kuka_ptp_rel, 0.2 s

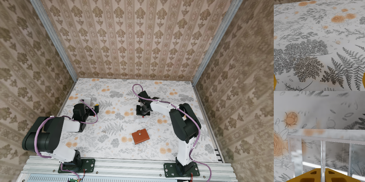R joints 29 110 73 -30 -9 32, 347 -51 33, 21 34 -92, 8 -94 -33, 2. L joints -2 90 21 44 -3 5, 384 320 72, 91 7 -41, 3 -99 -11, 93. Camera -116 -40 837, 65 1 -76, 3 -100 1

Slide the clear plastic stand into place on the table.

R: PTP_REL {A1 0.04, A2 -0.04, A3 -0.02, A4 -0.03, A5 0.06, A6 0.06}
R: GRIP(0.0)
